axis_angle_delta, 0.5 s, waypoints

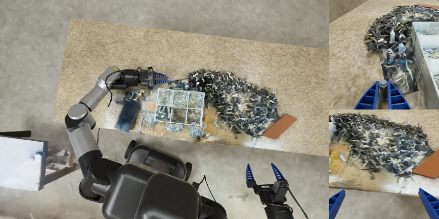R 240 -412 172, 76 31 -57, 37 -93 -2, 102. L 499 136 30, 35 -91 -23, -93 -36 0, 12. Camera 271 57 1034, 7 3 -100, 35 -94 0

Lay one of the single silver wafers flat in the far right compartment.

left position: -0.1 0.0 0.2; rotation: -0.05 0.02 -1.00 0.5; gripper: 2.7
